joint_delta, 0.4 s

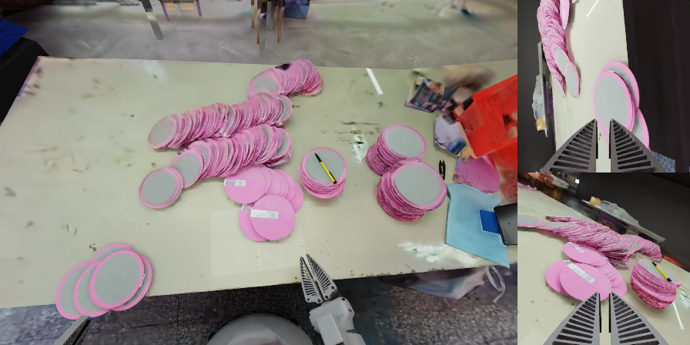R joints -72 -55 -18 -137 30 -31 -32, 537 -190 141, 92 12 -37, 27 -88 39, 12. L joints 118 64 -33 -114 28 -2 -3, 470 425 103, 83 -17 -53, -51 12 -85, 17. Base. Camera 521 -37 777, 44 -8 -89, -14 -99 2

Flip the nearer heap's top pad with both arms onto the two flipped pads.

R500500500500500500500501 L503498497497500499498501 B500500500
